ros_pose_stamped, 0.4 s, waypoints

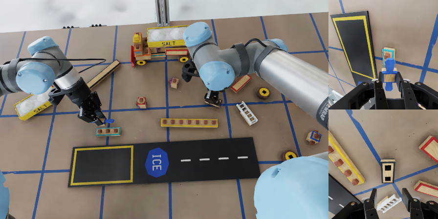R 557 -208 73, -17 -35 -92, 90 -43 0, 53. L 486 248 74, -43 -30 -85, 90 -5 -44, 31. Camera 197 -27 807, 40 4 -92, -3 -100 -6
right_pose: {position: {x: 0.5573, y: -0.2083, z: 0.0729}, orientation: {x: 0.829, y: 0.522, z: -0.168, w: 0.105}}
right_gripper: {position: 0.0530}
left_pose: {position: {x: 0.4856, y: 0.2483, z: 0.0737}, orientation: {x: -0.673, y: -0.687, z: 0.270, w: 0.049}}
left_gripper: {position: 0.0308}

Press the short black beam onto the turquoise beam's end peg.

right_pose: {position: {x: 0.5569, y: -0.2081, z: 0.0726}, orientation: {x: 0.829, y: 0.523, z: -0.168, w: 0.105}}
right_gripper: {position: 0.0529}
left_pose: {position: {x: 0.5695, y: 0.1098, z: 0.1078}, orientation: {x: -0.712, y: -0.681, z: 0.132, w: -0.112}}
left_gripper: {position: 0.0000}
